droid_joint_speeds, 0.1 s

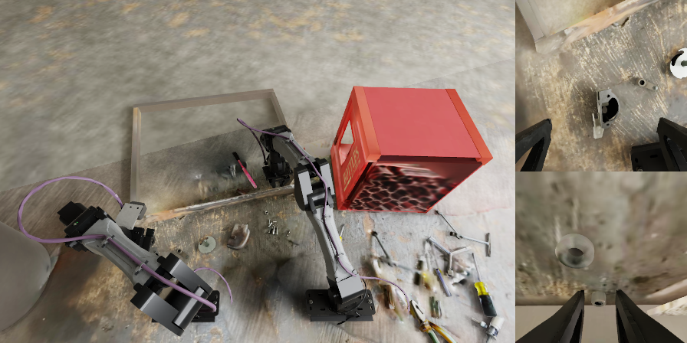R joints 21 151 134 -86 -2 7, 416 -66 14, -23 -6 -97, 23 -97 1, 26. L joints 56 65 55 -72 18 65, 151 363 165, 33 -7 -94, -17 -98 1, 89. Camera -135 32 929, 56 -2 -83, -1 -100 2

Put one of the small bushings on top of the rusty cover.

[-0.01, 0.04, 0.04, -0.03, 0.04, 0.00, 0.71, 0.00, 0.00, 0.00, 0.00, 0.00, 0.00, 0.00]
